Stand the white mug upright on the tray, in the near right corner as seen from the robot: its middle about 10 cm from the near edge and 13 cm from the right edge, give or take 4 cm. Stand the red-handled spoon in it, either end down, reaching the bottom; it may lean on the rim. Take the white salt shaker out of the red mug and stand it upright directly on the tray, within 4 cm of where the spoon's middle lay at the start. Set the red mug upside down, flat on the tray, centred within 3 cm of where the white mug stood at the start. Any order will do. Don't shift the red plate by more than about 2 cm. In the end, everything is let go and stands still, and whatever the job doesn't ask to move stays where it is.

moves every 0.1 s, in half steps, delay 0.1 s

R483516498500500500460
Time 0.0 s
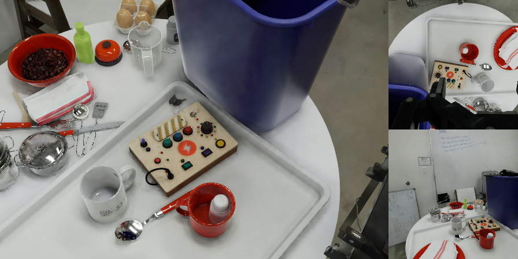C554 R549591363487598487439482423089e651525297

R467534498501500498460
R450548495503500499460
R439558494503500499469
R430566491501502498479
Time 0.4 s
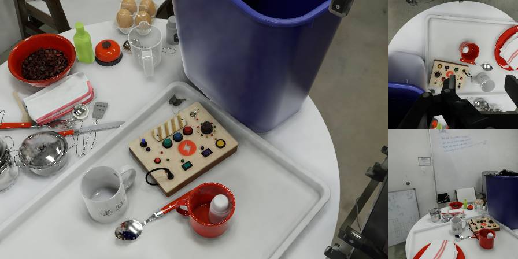C554 R546595363488599488440483422060e649524298

R425570491501502498489
R425570491
R423572490501504498500
R423572490
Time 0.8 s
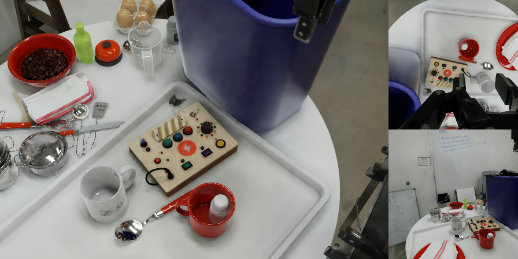C554 R536604362490599490440486421044e641520303

R425570491
R425570491501504498500
R422570492
R422566492
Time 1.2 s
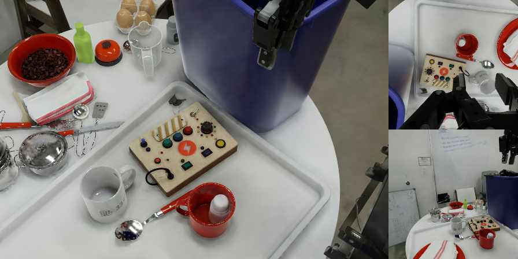C554 R526615361491599491440487421044e631517308

R418564491501504498500
R416564495
R416562495
R414564494501504498500
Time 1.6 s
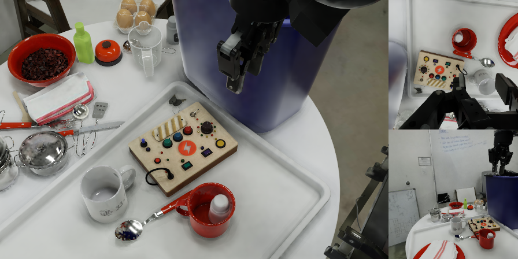C554 R517625360492599492440489421044e620515314

R413566496
R416566495501504498500
R415568497
R416568499504502497500
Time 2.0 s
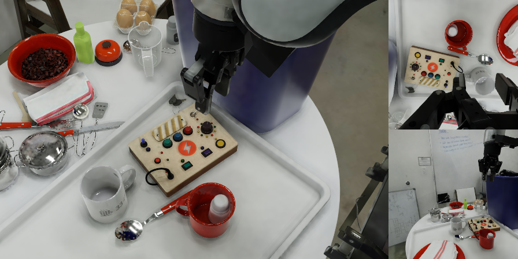C554 R507635359493599493440490421044e608516320

R418568500
R417568502505502496500
R415570501505502496500
R417568502505502496500
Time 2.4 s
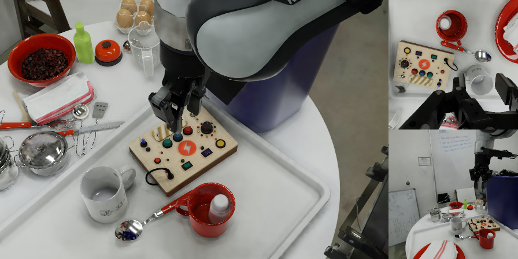C554 R496645357494600493440491421044e595519325

R415570501505502496500
R415572501505502498500
R417570502505502498500
R417572502505502498500
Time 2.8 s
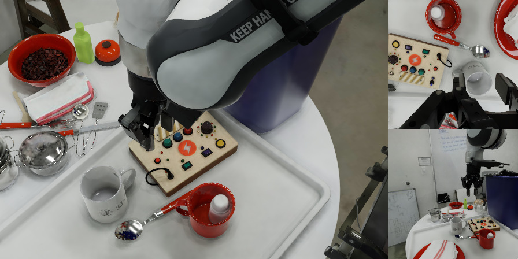C554 R486655356496600495440493420044e582525330

R417572502506502497500
R416570504506502497500
R416572504505502498500
R415572506505502498500
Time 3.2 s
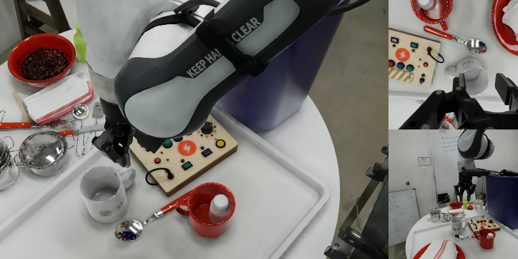C554 R476665355497600496440495420044e571532333

R416572506505502498500
R416574506506502497500
R418578507506502497500
R423576508506502497500
